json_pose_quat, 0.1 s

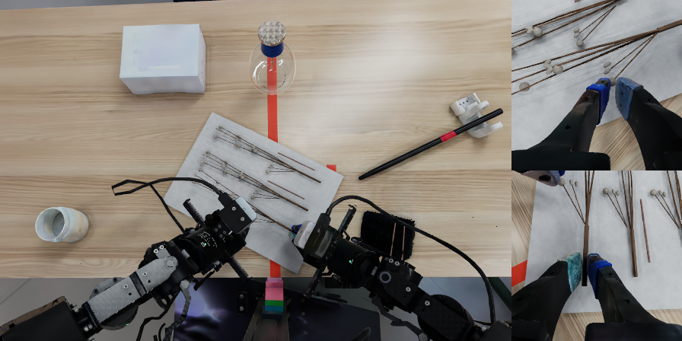R 167 -36 43, 40 67 -62, 86 -51 0, 3. L 184 54 45, 36 -46 -81, -77 -63 1, 6. Camera 146 -4 701, 20 5 -98, -1 -100 -6
{"right": {"position": [0.167, -0.036, 0.043], "rotation": [0.215, -0.783, -0.447, -0.376], "gripper": 0.003}, "left": {"position": [0.184, 0.054, 0.045], "rotation": [0.136, 0.861, -0.406, 0.276], "gripper": 0.006}}

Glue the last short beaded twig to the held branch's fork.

{"right": {"position": [0.165, -0.028, 0.035], "rotation": [0.224, -0.775, -0.456, -0.375], "gripper": 0.000}, "left": {"position": [0.178, 0.066, 0.036], "rotation": [0.129, 0.866, -0.396, 0.276], "gripper": 0.000}}
